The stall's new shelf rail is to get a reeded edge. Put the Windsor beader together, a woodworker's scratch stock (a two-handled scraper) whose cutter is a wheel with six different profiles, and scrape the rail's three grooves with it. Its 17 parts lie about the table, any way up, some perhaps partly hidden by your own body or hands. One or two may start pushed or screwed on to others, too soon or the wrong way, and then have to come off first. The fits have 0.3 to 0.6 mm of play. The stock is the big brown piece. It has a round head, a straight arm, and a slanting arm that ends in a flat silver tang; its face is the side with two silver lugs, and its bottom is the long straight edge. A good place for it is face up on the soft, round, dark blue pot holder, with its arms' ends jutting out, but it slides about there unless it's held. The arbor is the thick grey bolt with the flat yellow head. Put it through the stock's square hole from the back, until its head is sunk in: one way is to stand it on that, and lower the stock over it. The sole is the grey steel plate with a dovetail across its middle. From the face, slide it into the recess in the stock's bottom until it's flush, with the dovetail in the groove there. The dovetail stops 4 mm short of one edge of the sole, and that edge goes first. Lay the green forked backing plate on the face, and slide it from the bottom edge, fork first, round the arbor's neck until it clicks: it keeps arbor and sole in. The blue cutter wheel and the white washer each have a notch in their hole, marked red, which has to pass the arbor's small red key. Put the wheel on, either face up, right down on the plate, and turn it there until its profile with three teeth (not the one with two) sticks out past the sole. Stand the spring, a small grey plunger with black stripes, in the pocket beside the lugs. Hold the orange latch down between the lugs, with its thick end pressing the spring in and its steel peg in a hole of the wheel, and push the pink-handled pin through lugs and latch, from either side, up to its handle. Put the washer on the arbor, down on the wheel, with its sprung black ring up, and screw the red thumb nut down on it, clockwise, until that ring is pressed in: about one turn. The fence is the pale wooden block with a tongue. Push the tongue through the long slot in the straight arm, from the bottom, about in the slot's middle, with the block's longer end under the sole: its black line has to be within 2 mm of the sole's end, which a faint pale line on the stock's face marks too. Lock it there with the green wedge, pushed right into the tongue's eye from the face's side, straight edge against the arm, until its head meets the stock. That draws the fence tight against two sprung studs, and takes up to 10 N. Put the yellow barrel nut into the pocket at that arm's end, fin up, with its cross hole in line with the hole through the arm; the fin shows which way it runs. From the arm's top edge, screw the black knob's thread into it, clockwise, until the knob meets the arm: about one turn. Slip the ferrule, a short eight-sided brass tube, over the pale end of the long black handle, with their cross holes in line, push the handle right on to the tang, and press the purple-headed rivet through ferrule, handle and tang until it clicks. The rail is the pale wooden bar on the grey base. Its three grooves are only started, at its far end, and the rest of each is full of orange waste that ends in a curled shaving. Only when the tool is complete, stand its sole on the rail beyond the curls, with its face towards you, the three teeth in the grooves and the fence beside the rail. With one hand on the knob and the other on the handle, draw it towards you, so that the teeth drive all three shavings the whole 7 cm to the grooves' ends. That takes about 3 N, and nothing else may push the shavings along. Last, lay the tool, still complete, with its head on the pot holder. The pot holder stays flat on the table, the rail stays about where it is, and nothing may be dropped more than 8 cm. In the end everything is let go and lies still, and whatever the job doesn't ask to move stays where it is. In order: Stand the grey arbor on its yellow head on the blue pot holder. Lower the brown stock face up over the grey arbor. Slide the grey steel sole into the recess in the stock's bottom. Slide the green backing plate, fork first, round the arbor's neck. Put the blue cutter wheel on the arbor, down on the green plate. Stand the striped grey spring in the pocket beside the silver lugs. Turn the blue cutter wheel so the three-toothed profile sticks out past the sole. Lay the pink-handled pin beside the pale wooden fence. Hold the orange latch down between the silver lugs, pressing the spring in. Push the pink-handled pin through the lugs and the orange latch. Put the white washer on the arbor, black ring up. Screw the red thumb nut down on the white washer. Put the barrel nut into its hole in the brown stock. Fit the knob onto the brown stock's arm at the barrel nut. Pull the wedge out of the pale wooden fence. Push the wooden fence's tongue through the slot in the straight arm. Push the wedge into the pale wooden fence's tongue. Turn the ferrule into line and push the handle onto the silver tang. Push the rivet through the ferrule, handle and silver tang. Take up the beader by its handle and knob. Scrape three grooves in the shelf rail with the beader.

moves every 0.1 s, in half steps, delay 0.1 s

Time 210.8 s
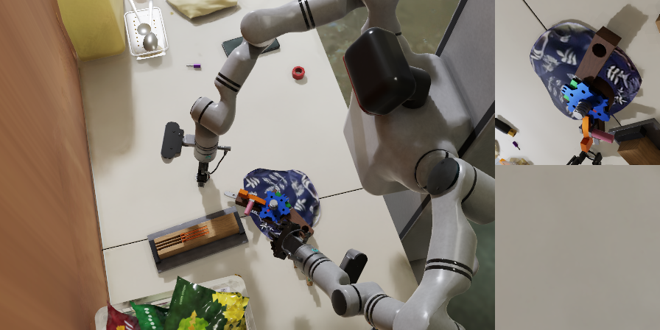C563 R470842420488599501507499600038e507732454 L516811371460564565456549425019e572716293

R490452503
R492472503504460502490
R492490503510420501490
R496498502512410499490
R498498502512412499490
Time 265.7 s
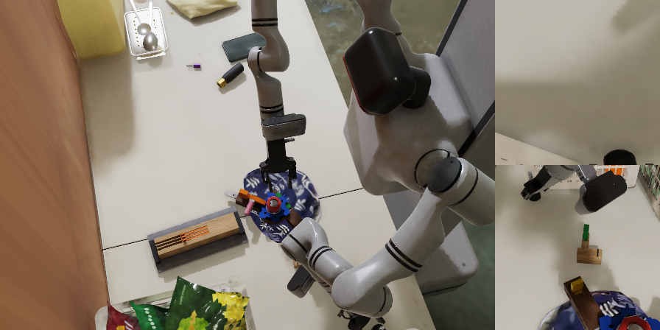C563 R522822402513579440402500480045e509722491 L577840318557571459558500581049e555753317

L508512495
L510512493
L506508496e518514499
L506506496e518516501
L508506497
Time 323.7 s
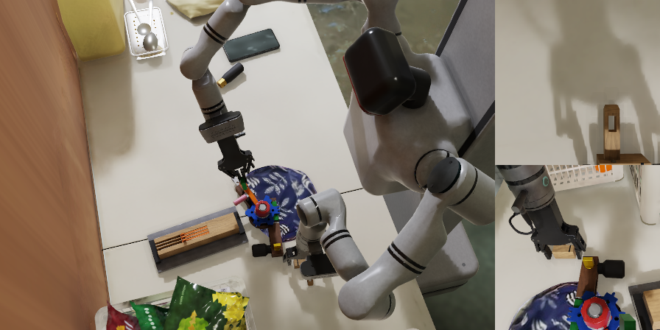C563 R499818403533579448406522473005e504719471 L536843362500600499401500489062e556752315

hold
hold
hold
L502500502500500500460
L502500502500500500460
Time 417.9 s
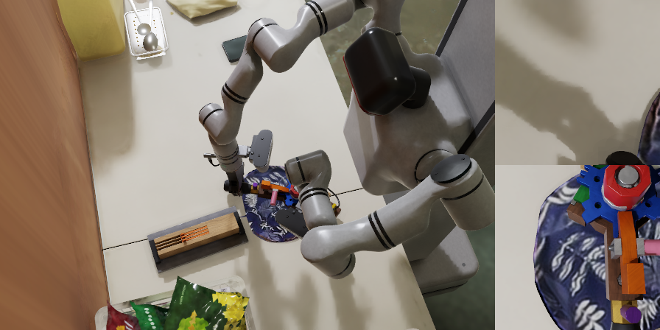C563 R498840409514599499486501401029e512720434 L551839386523597502421517559032e540747334

R509498487498490500490 L517502513502494500490
R509500489498490500490 L517502513502492500490
R509502491500492500490 L519502513502492498490
R507500491500492500490 L515502511500494498490
R505504492 L511506509
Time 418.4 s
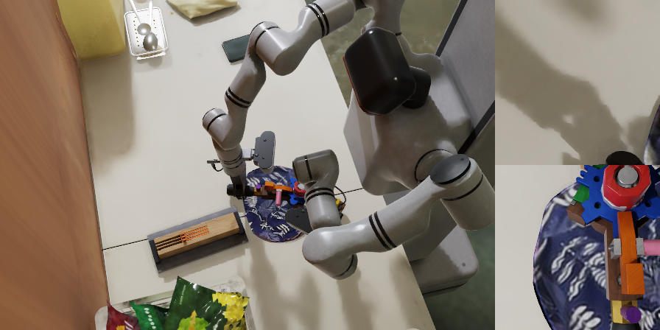C563 R499840407514599500493501400029e513720433 L554840388523597504417518553032e541749334

R504510494 L506512506
R504512496 L506512504
R504508500 L506506506
R502504500 L504502504
L504500504
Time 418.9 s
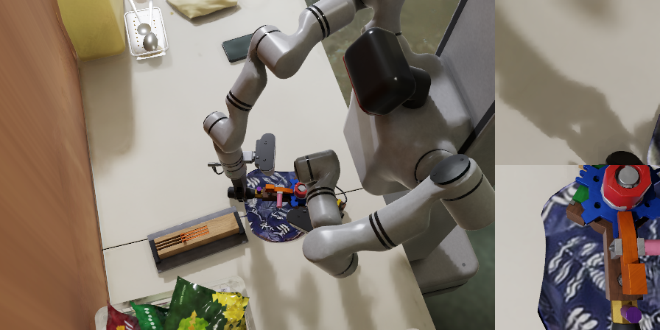C563 R500842406514599500494500400029e514722432 L555842389523597503417518554032e541750335

L504500504
L504500504
L504500504
L504500504
L504500504
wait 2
L502500500500498500514
L502500500500498500508
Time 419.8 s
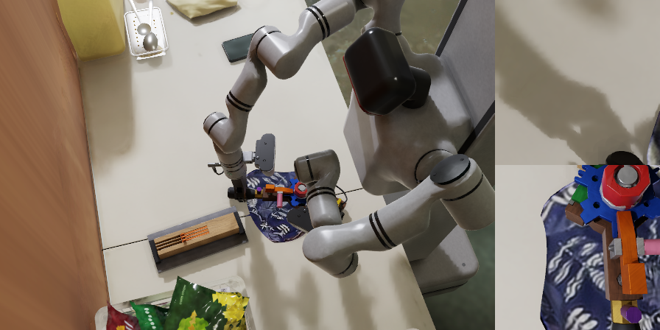C563 R500842406514599500495500400029e514722432 L555842389523597504417518553032e541750335

L500500500500500500507
L494500498
L496500498
L496500498
L496500498
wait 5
L500500500508498497500
L500502500514496493500
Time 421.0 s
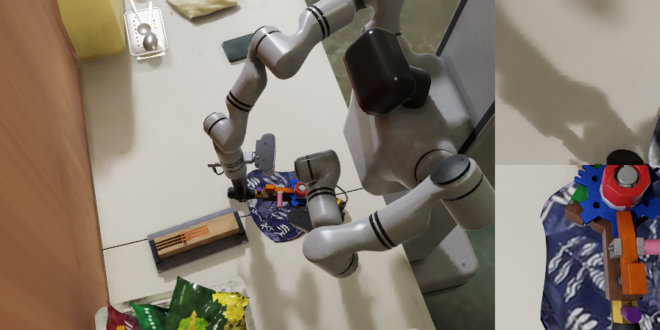C563 R500842406514599500495500400029e514722432 L555842390524597506418517554040e543751333

L504502500521494484500
L504502502529492482500
L502504500531488480500
L504504500529490480500
L502502504529490480500
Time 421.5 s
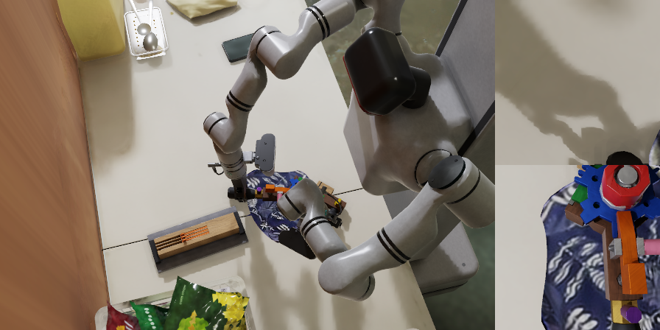C563 R500842406514599500495500400029e514722432 L555843390537588529418516555040e549753323

L504500506529490480500
L506500504521492482500
L508500505515494487500
L504500506510496493500
L504500504
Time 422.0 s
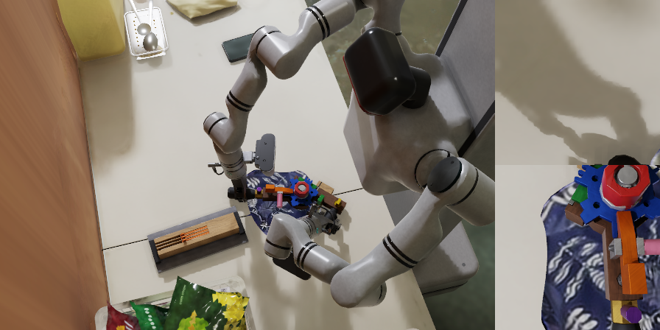C563 R500842406514599500495500400029e514722432 L555843390544577546417516553040e554756321

L504500504
L502500504
L502500502
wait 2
L502500502500500498460
L502500502500500500460
L500498502500502500468
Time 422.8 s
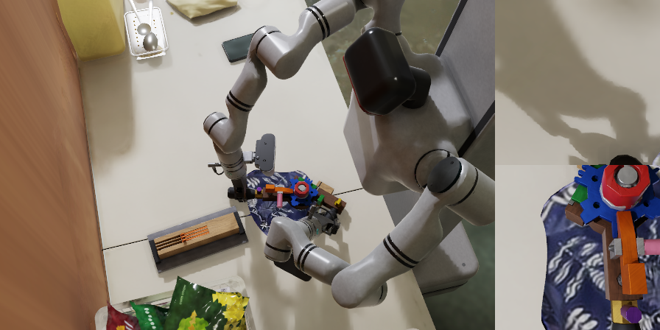C563 R500842406514599500495500400029e514722432 L556843390545577546417516553032e554756322

L500498500500500500468
L500500500500500500468
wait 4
R500488500 L500488500
R500476500 L500478500
R490458497496502504490 L490464497498502504490
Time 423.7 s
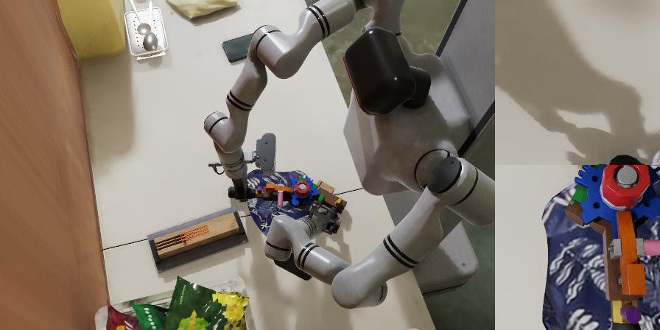C563 R501841407515599501495501400029e514719433 L556841390545577545417517554032e554755321

R477442490493504509490 L477456494495502508490
R461434487487506515490 L459460483491506515490
R449432486483510519490 L446466476487508519490
R457446487487508517490 L453476481489506517490
R459446487485508517490 L453474481489506519490
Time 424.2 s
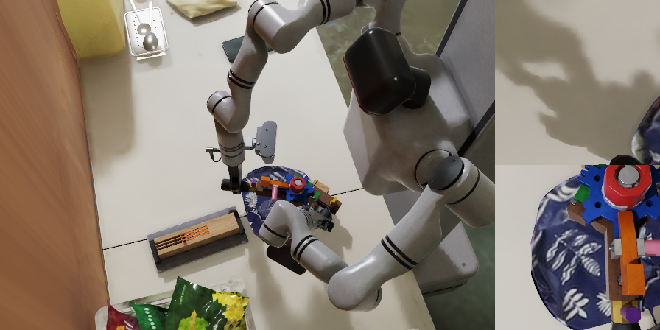C563 R494828406504600491491492401029e513704436 L548832386539585537418513556032e549748318

R455438487484508521490 L446470478485508521490
R455444489485508517490 L449474482487506519490
R457444489485508517490 L448472480487508519490
R455438489482510521490 L442466474485510521490
R459446489485506519490 L451472482487508517490
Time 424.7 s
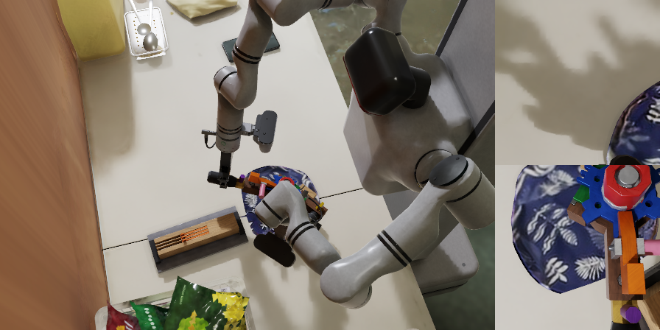C563 R485816405487597479486477404029e514692442 L537826380527594523421508561032e544739318

R459446491485506519490 L451472482487506519490
R457440491482508521490 L444466476485508521490
R461448491485508517490 L448472480487508519490
R461452491485508517490 L446474480487508519490
R459448489482510521490 L440472476484508521490
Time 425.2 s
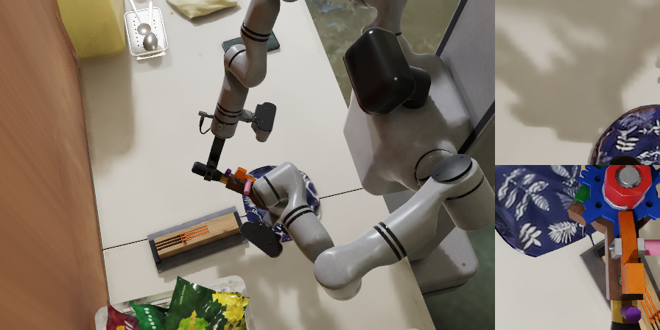C563 R477806404472591469485464408029e516683447 L525819375514599510424504565032e539731321

R463456491485508519490 L450478480487506519490
R465460491485508519490 L451480482487508519490
R461458491482508521490 L440478474484510521490
R465464493485506517490 L449482482487508517490
R467470492485508517490 L451486482487506517490
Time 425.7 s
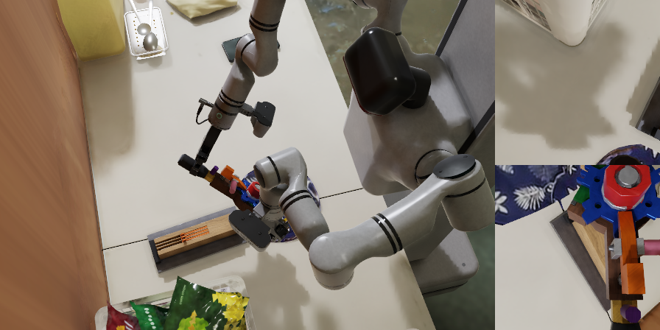C563 R469797403456580460486450415029e516682450 L513814369498600497428501570032e536725324

R461468493482510523490 L438486474484508523490
R469476494485506517490 L453488481489508517490
R471484494485506517490 L455490483487508517490
R463480493482508523490e485536483 L438492474482508521490
R471484494485506517490e493524482 L453492483487508517490e495504510
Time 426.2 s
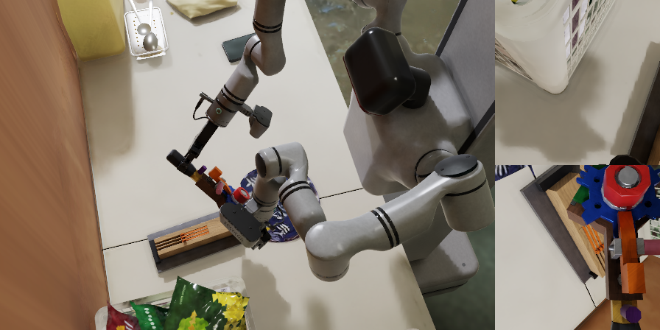C563 R461793402440566454489437423029e513687450 L499812362480597484433499574032e534723327

R473490492487506517490 L457496483489508515490e499508508
R465492491482508521490 L442500474484510521490
R473492494487506517490 L455498481487506517490
R474498496485508517490 L455500485489506515490
R465500491480510524490 L438502476484510521490
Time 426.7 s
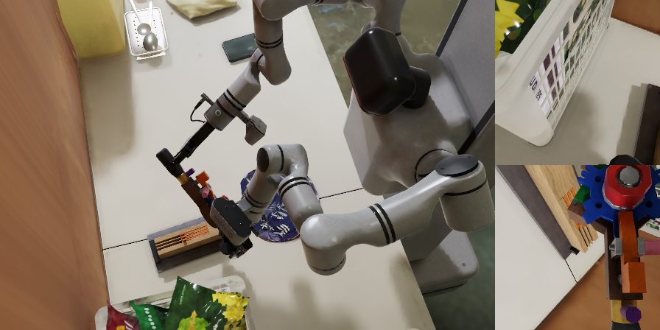C563 R455793401429551451495427432029e509699447 L488813357466591476438498578032e533724330

R476502496487506517490 L455500483487508517490
R476504496487506517490 L457504485487508517490
R463504493482510523490 L436504479484510523490
R476504496485508515490 L455502485487506515490
R482506495487506515490 L463502487489506513490
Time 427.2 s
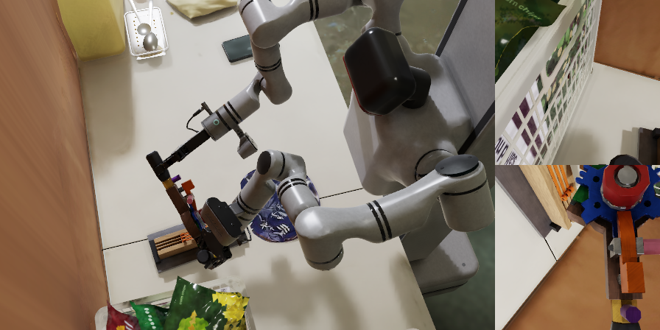C563 R449796401419534451502419441029e507717446 L475814352451581467444499583032e532727333

R473500492483506519490 L453500483487508517490
R477504494485506517490 L453500483487506517490
R481504493487506515490 L463502489489506515490
R481500493489504513490 L467500490491506513490e508532501
R486500495491504511490 L473498494493504509490e510532497
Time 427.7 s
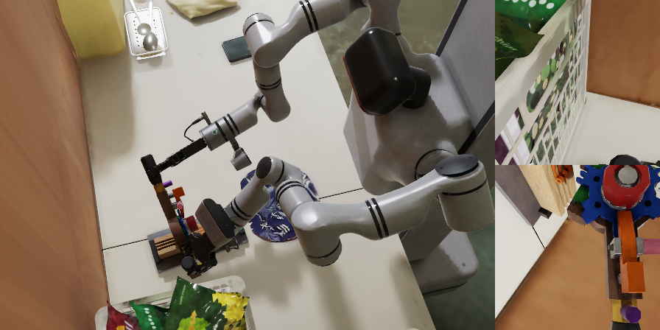C563 R444799400414518453510414450029e509732446 L465815348439570463449501586032e532731336

R488496495493502509490 L479498493495502508490
R490496495495502508490 L482498495497504508490
R492492497496502506490 L486498499
R492494497494502504490 L486496497498502504490
R488492497494502506490 L484496497496502506490e506520502
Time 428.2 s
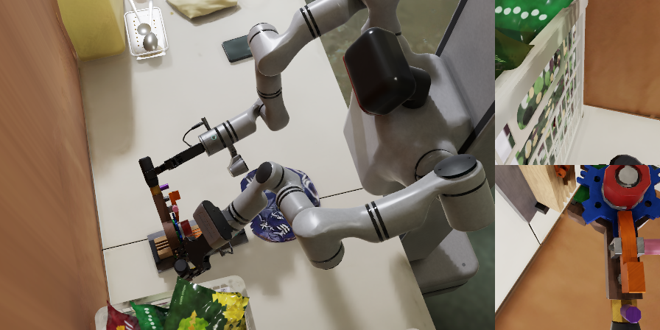C563 R442800399412512454513413453029e511738446 L462815347436566462450502587032e534736336

R490494497495502508490 L482496495494502506490e508522501
R492496495494502506490 L488498497496502506490
R494494496 L492496499
R494490498e499502510 L494496502
R494488498e497500510 L494496504
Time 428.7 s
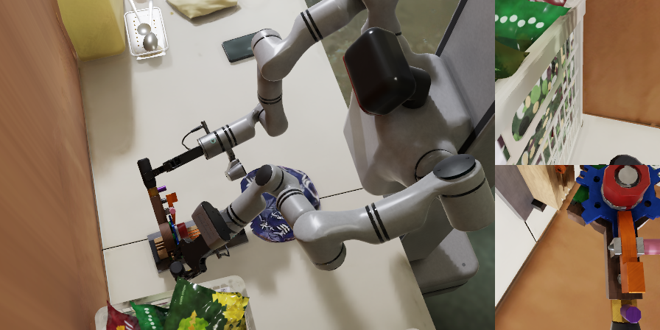C563 R442801399411509455514412455029e513742447 L460815346433563460451502587032e535738336

R494486500 L494496504
R494486498 L494496504
R494488498 L496496502
R494488498 L498498502
R496492498
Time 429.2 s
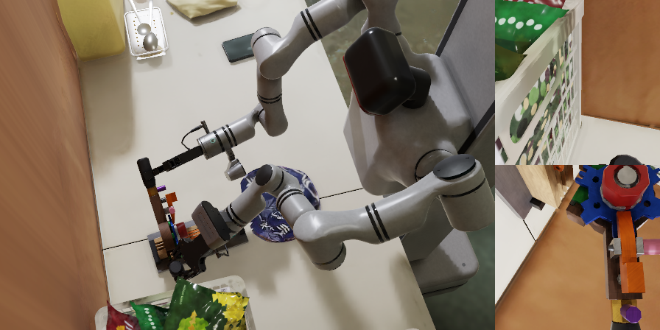C563 R441800399411508455515412455029e513742448 L460815346433563461451502587032e535739336

R498496498
hold
hold
R500506500 L500510502502500498490
R500512500502500498490 L500518502502500496490
R502518500 L504524502
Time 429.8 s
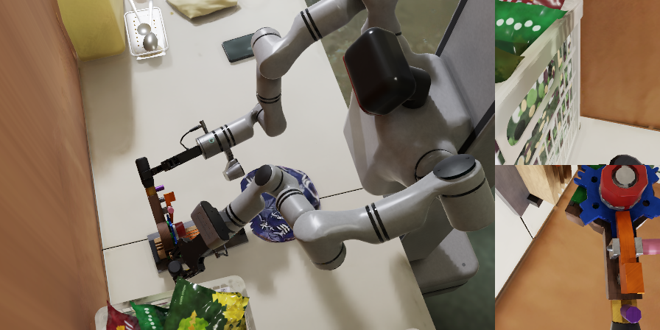C563 R440801399411508455515412455029e513743448 L459816346433563461451502587032e535739336

R502518500504500496490 L504522502502500496490
R502516500 L504520502
R500514502 L502516502
R500512504 L502514504
R502514502 L502516504
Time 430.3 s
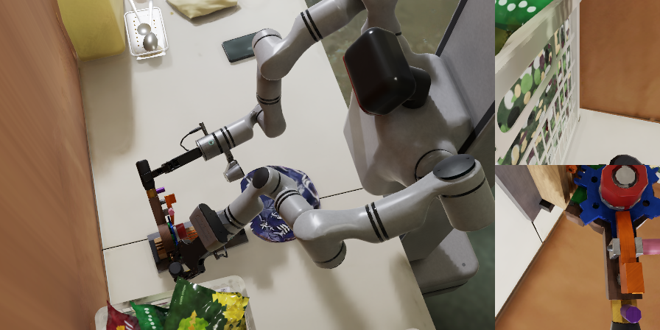C563 R440804399411510455513413453029e513744448 L459819347434564461451502587032e535740338

R502516500e505518514 L502518502
R502512500e503514514 L502514502
R502506502 L502506502
L502504502
L502504502
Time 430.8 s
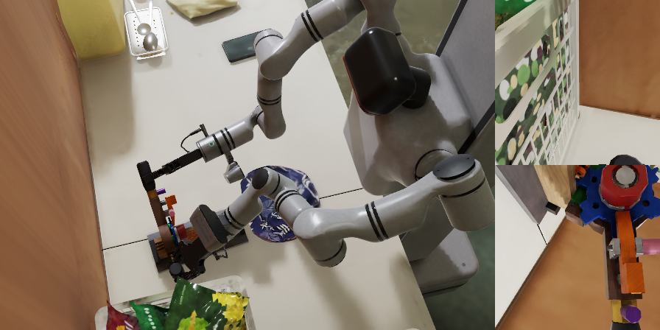C563 R440805399411510455513413453029e514746450 L459821347434564461451502587032e535742339

L502504500
L502504500
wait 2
R510502503 L510502505
R519502507 L521504509
R525502510 L527502510
R529502510 L531502512
R531502510 L533502512
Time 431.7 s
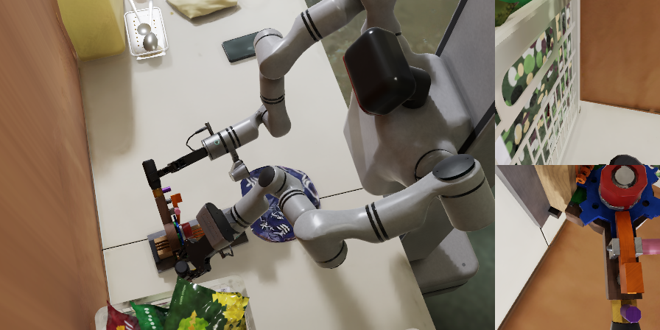C563 R445806401411510456513412453029e514746451 L464821348434564461451502587032e536742338

R531502512 L533502512
R531502512e499508518 L533502512
R531502512e499508518 L533502512
R531502512 L531502512
R531502510 L531502512
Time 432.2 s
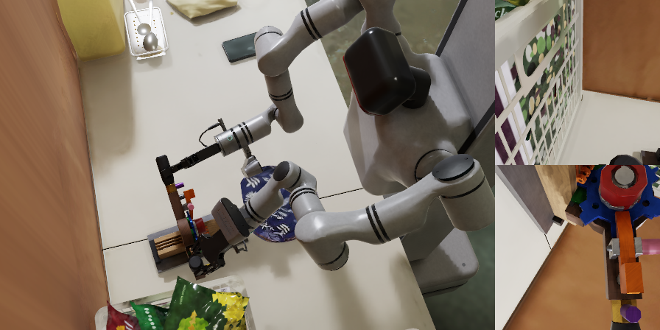C563 R453806404411510455513413453029e514748453 L472821351434564462451502587032e536744338

R521502507 L521502507
R516502505 L517502507
R518502505 L519502507
R514502505 L514502505
R512502503e501506514 L512502505
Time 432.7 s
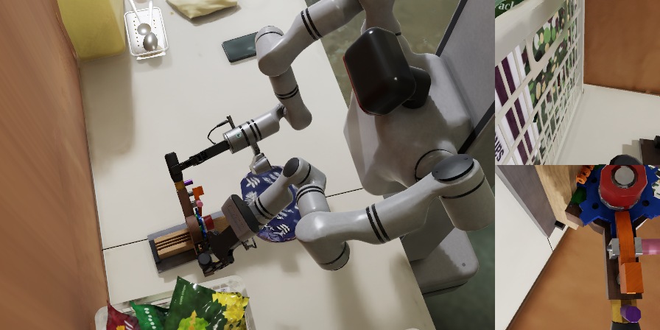C563 R457806405411510455513412453029e514749454 L476821353434564461451502587032e537745338

R514502505e501508516 L514502505
R510502505 L512502505
R510502503 L512502505
R514502505 L514502505
R510502503 L512502505
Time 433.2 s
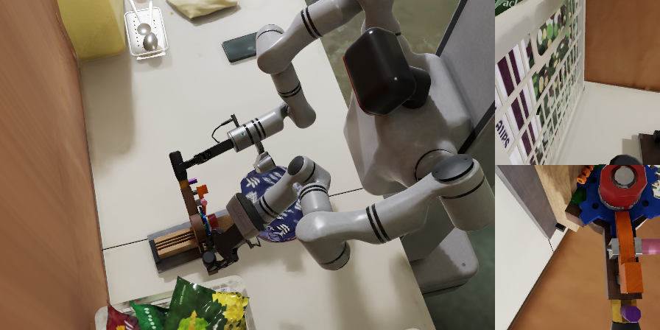C563 R460805406411510455513413453029e515749456 L478821354434564461451502587032e537745338

R506502502 L508504501
R504502500 L506504500
R504502500 L506504500
R502502500 L504504500
R502502500 L504504500
R502502500 L504504500
L504502500
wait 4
R496500496500500498490 L498498498502500496490
R488498495500500496490 L492496497502500494490
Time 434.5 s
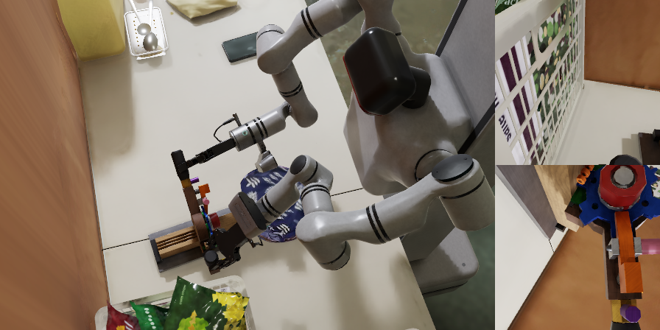C563 R460805407411511455513413453029e514748456 L479821354435565462451502587032e537745338

R488478495 L490478495
R492460495 L490460495
R498452496506496496490 L504456502506498496490
R504452500511494489490 L519464511511494491490
R508462501517490483490 L533478516517490485490
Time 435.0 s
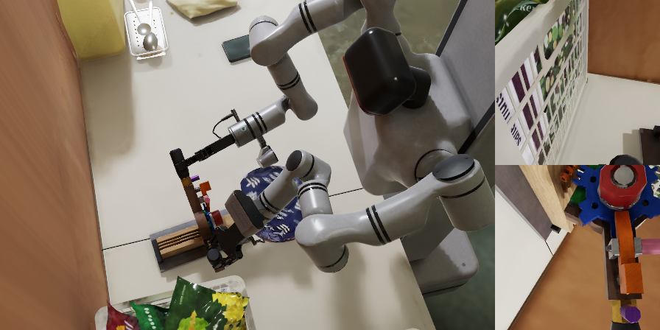C563 R461800406414520454507414449029e509737456 L483816355442573464449502586032e536741335

R512474501520488478490 L544488521519488481490
R514478499520488476490 L546492523521488480490
R514480499520488476490 L548494523520488478490
R516482497520488478490 L548494523520486478490
R516484497520488478490 L548494523521486480490
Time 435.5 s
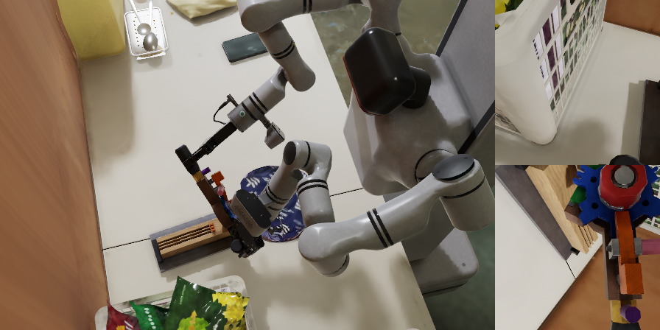C563 R467797406427548452495425434029e505712457 L499816362464590474440500580032e536739331

R516490495520488476490 L548496523520488478490
R518494495520486476490 L548500523520488478490
R520500495520486478490 L548504523520486478490
R520506497520488476490 L550508524520486478490
R520514495520488476490 L548512523520486478490
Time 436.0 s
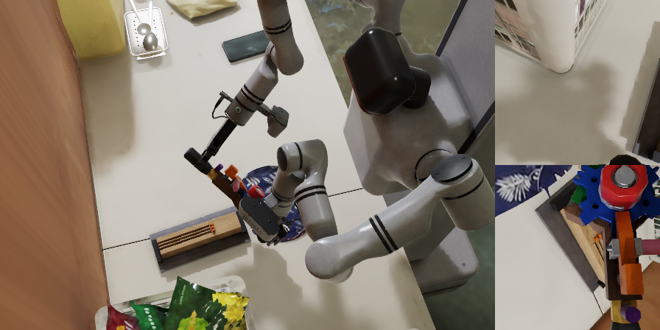C563 R474799406447572456487442420029e510691456 L515818369489599490432500574032e539741328

R522518494520488476490 L548514523520486476490
R524526494520488476490 L548518523520484476490
R524530494520488476490 L548520525520484476490
R528540496522488474490 L552526524520486474490
R532546496522488474490 L552528524520486474490
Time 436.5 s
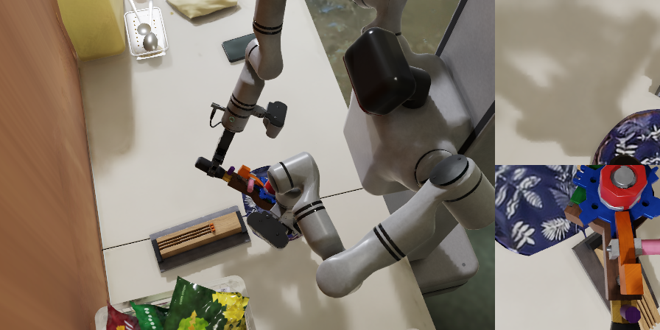C563 R482808406470590467485462409029e515685448 L530823377512599509425503566032e545747324

R534552496520488474490 L554530524520486474490
R534556498520490474490 L554532524520486474490
R536560499522490474490 L554534524520486474490
R538562499522490474490 L554534524520486474490
R524538498513494483490 L531520514511492485490
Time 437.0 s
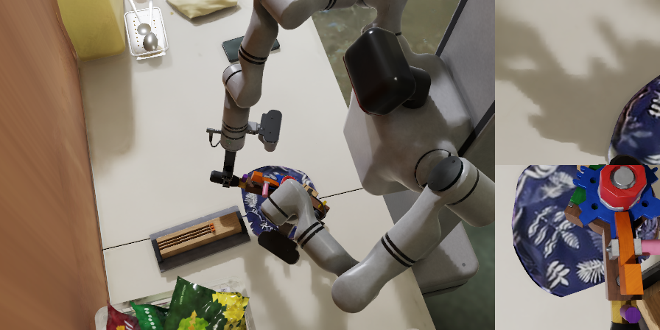C563 R491822406494599484488484402029e515694437 L544830385532590530419509559032e553755321

R526538500511494483490 L531518514511492483490
R528546502515492481490 L537524517515490481490
R526538502513494485490 L533518512511492483490
R522532502509496487490 L527516510507494487490
R518532501509496487490 L523518510507494487490
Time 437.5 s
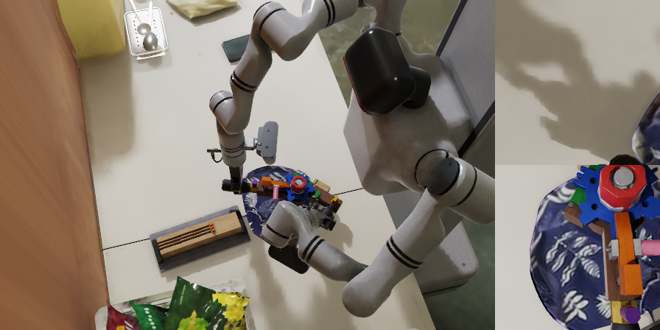C563 R497832406508600495493495400029e515707431 L552834389541581541418513555032e558760322

R516526501507496489490 L519514507505496490490
R512520499504498494490 L512514501504496494490
R508520499504500496490 L510516499504498496490
R506514500 L506512498
R502512498e494516506 L502512498
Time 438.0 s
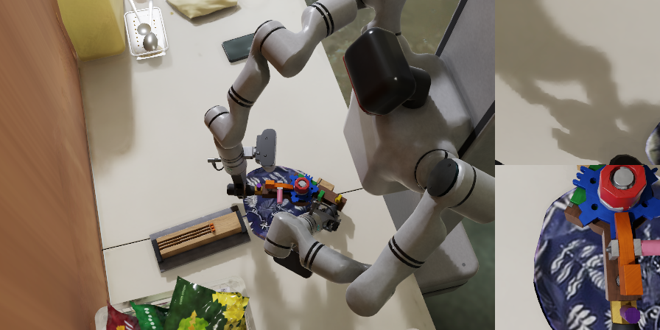C563 R500837407513599500494501400029e515716429 L555838390545577546417516554032e561763323

R500512498 L500514498
R500514498 L502516498
R500508498 L500510496
R498508498 L500512496
R498510496 L498514496
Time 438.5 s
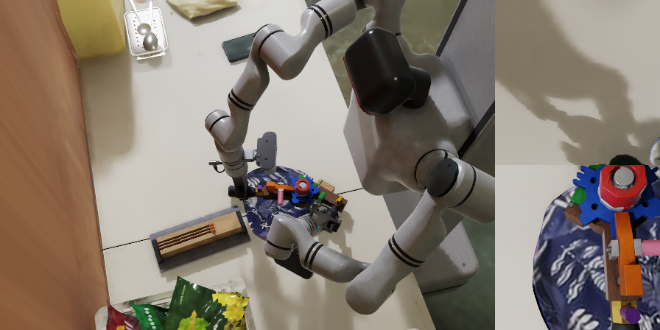C563 R500841407514599500495501400029e515719430 L556840391545577546417516554032e561763325

R498512496 L500516496
R500508496 L500512496
R500504496 L500508494
R500502496 L500504494
R498500498 L499504492
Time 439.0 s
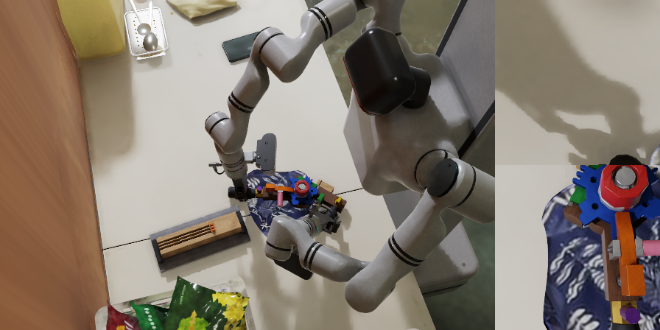C563 R500842407514599500495501400029e515721430 L556842391545576547417516554032e561764325

L499504492
L499504492
L500504494
L498504494
L498502494
L500502496
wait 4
R498500498498500500514 L500500498500500498514
R498500498498500498509 L500500498500500498509
R498500498500500498507 L500500500500500500508
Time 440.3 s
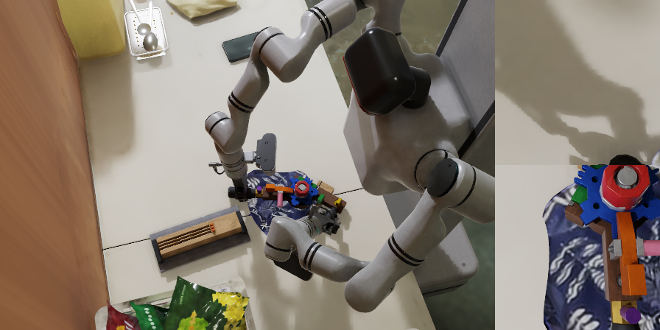C563 R500842407514599500495500400037e515721430 L556843390546577545417517554040e561764325

R502500498 L496500504
hold
hold
hold
hold
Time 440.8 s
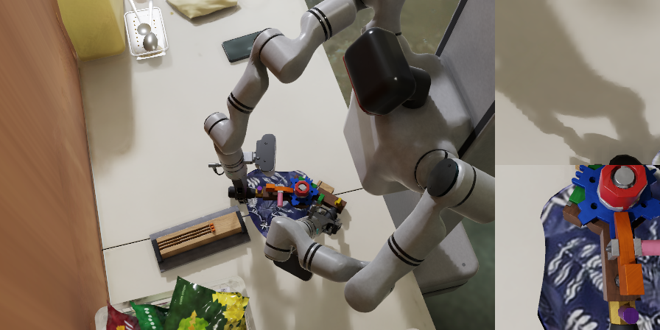C563 R500842406514599500495501400037e515722430 L556843390545577546417516554040e561764325

hold
hold
R498482500 L491484493
R494462500 L483468483
R488444497 L478450478
